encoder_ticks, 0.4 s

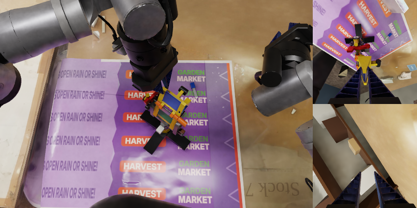R joints -53 -46 35 -93 -8 65 87, 649 -258 274, 85 -22 -47, -32 49 -81, 34. L joints -99 47 -71 -78 108 84 -29, 409 34 271, -6 -18 -98, 89 -46 3, 17. Camera 153 -4 862, 34 7 -94, 21 -98 0
1446,1528,2445,995,1960,2782,3039,34,924,2579,1239,1158,3274,3009,1723,17

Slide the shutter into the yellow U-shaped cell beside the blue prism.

1449,1601,2387,1007,1898,2860,3058,34,924,2579,1239,1158,3274,3009,1723,0
